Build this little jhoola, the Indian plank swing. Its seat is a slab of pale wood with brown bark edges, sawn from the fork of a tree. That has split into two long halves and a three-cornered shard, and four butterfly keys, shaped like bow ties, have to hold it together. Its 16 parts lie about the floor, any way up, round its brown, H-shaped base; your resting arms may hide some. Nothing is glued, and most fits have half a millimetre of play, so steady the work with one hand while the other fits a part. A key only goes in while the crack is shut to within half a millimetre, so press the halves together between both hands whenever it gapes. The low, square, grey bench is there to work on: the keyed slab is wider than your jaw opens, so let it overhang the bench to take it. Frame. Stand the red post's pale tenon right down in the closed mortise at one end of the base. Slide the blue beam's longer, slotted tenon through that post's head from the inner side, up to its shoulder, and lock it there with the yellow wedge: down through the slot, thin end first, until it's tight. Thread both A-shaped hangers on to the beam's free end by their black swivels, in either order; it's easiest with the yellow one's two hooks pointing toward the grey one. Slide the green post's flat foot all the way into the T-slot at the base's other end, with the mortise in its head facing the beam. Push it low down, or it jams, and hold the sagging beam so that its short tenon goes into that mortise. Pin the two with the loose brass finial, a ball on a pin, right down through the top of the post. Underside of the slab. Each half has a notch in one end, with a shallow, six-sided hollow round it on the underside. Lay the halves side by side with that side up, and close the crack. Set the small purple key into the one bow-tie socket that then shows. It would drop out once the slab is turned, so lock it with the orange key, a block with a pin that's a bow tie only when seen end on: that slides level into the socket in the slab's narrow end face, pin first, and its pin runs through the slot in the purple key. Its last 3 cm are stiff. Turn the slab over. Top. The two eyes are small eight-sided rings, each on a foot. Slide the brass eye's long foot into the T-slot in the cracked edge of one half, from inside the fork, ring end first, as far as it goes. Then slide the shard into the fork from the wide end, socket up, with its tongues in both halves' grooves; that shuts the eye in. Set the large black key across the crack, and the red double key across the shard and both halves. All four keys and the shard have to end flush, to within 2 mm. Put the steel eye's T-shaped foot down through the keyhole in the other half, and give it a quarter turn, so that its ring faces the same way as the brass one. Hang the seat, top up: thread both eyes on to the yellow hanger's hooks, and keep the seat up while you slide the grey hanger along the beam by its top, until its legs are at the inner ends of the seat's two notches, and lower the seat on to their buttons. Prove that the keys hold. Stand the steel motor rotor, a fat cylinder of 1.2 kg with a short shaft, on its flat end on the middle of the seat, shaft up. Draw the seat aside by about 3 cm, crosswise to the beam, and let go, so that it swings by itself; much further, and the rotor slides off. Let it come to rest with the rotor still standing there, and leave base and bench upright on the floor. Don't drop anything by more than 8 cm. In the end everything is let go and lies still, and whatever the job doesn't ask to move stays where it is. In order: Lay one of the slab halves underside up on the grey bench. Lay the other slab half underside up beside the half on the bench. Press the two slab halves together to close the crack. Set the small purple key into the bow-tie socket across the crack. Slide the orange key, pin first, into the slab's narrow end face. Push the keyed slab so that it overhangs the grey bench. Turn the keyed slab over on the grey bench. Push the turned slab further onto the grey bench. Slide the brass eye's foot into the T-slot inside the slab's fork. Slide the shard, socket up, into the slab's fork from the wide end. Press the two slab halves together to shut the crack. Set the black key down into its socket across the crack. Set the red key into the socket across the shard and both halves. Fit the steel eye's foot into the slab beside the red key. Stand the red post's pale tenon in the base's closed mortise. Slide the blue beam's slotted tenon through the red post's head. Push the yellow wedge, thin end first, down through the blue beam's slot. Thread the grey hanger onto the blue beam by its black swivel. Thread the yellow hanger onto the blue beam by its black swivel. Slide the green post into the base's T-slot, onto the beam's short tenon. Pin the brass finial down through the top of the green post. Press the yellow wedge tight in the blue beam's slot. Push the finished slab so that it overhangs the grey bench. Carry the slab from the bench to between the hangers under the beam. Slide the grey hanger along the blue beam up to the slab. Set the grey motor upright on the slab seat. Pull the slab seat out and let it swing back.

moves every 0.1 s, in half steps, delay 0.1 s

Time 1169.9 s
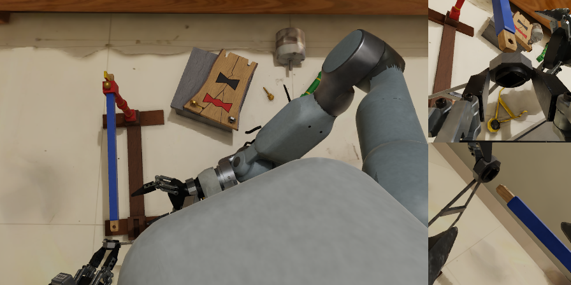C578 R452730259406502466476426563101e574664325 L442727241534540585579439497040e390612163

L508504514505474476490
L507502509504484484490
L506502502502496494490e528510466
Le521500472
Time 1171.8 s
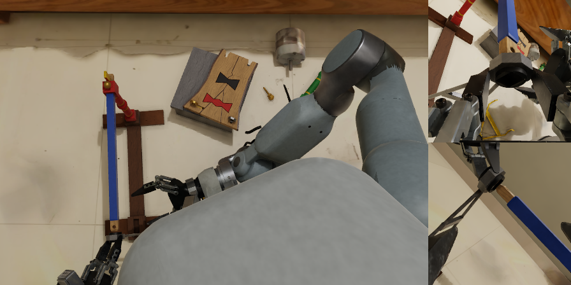C578 R452730259406502466476426563101e574664325 L443728245527534590571429505040e403619148

L499500515e546512457
L491496518
L495496519
L498498516e521510484
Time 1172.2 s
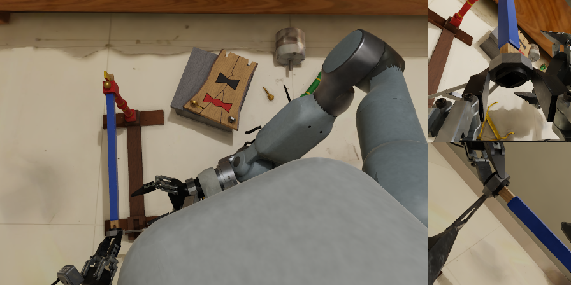C578 R452730259406502466476426563101e574664325 L443728248527534590571429505040e408621143

L500498513e525510479
L494498515
L496498518
L499498515
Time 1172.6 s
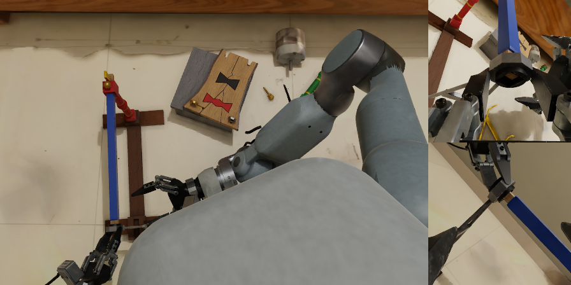C578 R452730259406502466476426563101e574664325 L442727250527534590571429505040e411622141

L501498509
L500500506e508506495
L499500508e509508493
L498500510
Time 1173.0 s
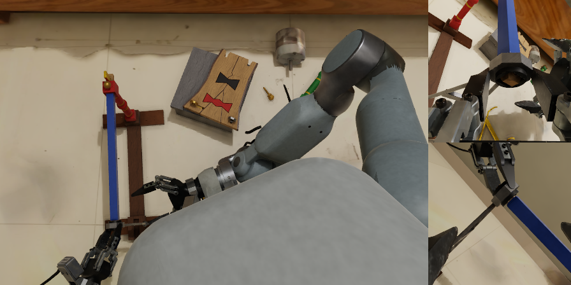C578 R452730259406502466476426563101e574664325 L443727252528534590571429505040e411623141

L498500510
L500500506
L500500506
L499500508
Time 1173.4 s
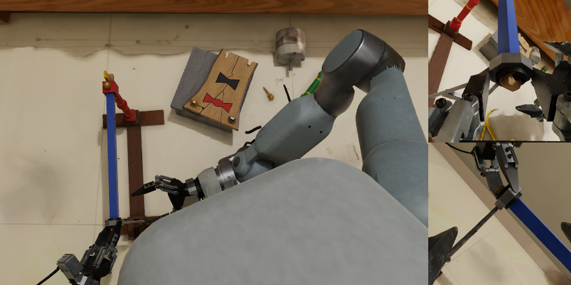C578 R452730259406502466476426563101e574664325 L442727253527534590571429505040e411624140

L500500513
L499500515
L499500515
L498500516
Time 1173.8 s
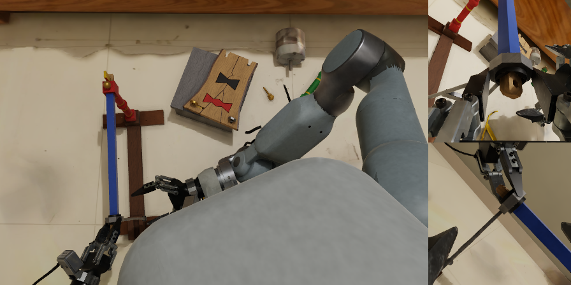C578 R452730259406502466476426563101e574664325 L442727255527534590571430505040e411625141

L500500511
L500498506
hold
Le506502496
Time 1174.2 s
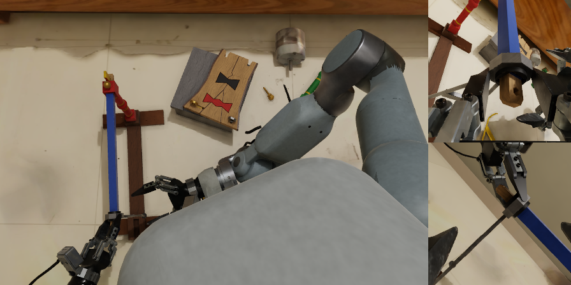C578 R452730259406502466476426563101e574664325 L442727257527534590571430505040e410626141

Le506502496
hold
hold
hold
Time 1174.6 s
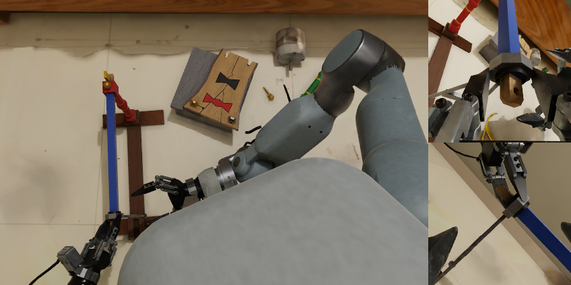C578 R452730259406502466476426563101e574664325 L442727257527534590571429505040e411627141

L498500523
L498500546
L497496559
L497496559
L495498558e507542505
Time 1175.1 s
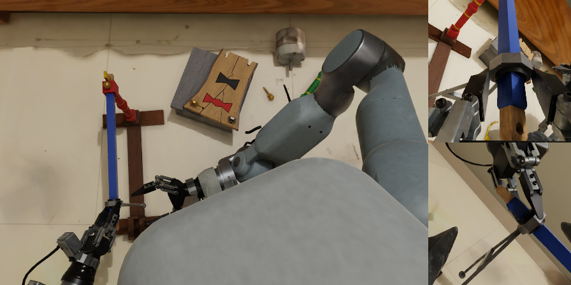C578 R452730259406502466476426563101e574664325 L441727266527534590571430505040e409631143

L495498558e515548501
L495496560
L495496560
L497496559e519554505
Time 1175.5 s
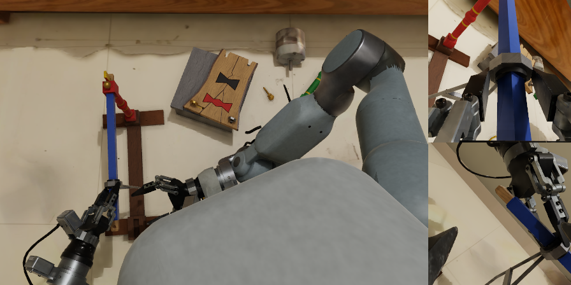C578 R452730259406502466476426563101e574664325 L440727277528534590571430505040e411639144

L495498558e529562502
L493498559
L493498559
L494498557e530566516
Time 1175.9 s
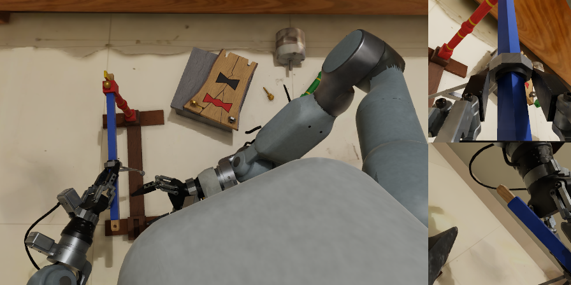C578 R452730259406502466476426563101e574664325 L439727289528534590571430505040e414650147

L493498559e542574513
L490498560
L492498561
L495500558e536568530
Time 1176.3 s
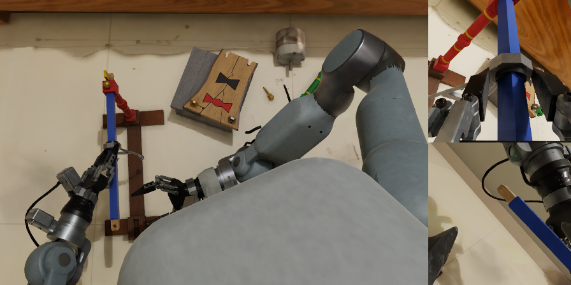C578 R452730259406502466476426563101e574664325 L438727300528534590571430505040e419663151

L495498558e548574531
L491498559
L493498559
L494500555e535558543
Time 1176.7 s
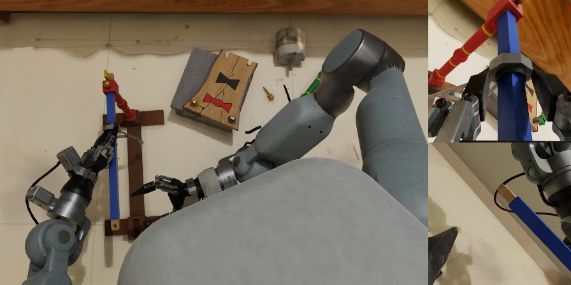C578 R452730259406502466476426563101e574664325 L437727312528534590571430505040e424675158

L498500546e545558538
L494498538
L496500522
L498500516
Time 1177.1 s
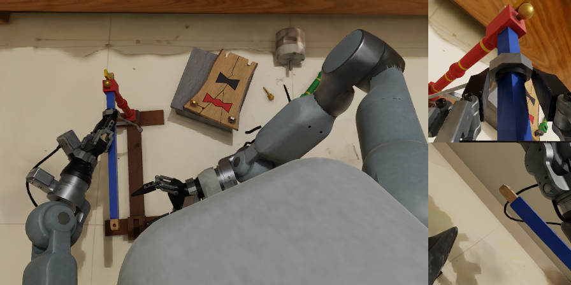C578 R452730259406502466476426563101e574664325 L436726320528534590571430505040e429683165

L500502517e523524517
L499500519e527526519
L497498518
L498500516
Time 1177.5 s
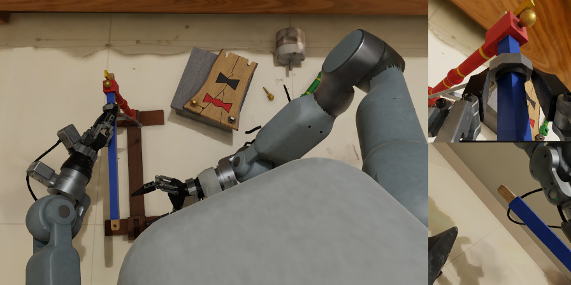C578 R452730259406502466476426563101e574664325 L436726324528534590571430505040e432686168

L498500516
L501500515
L501500509e511510511
L503500503e511508504
